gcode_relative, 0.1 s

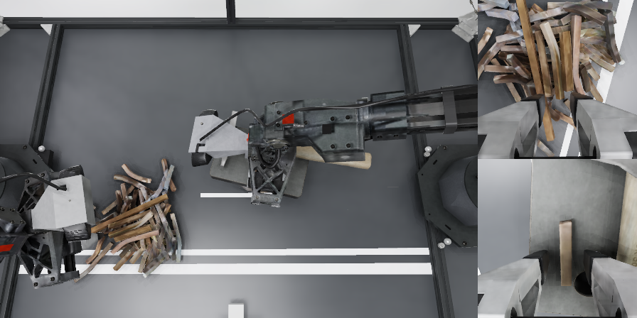R 28 -57 104, 0 -1 -100, 99 -13 0, 27. L -76 220 151, 9 -35 -93, -97 -25 0, 20. Camera -131 -13 704, 29 1 -96, 0 -100 -1

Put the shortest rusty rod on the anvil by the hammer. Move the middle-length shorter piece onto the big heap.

T1 G91 G1 X0.0 Y-0.6 Z9.6 A0.0 B0.0 C0.0 S27.9
T2 G91 G1 X0.0 Y0.0 Z0.0 A0.0 B0.0 C0.0 S20.3
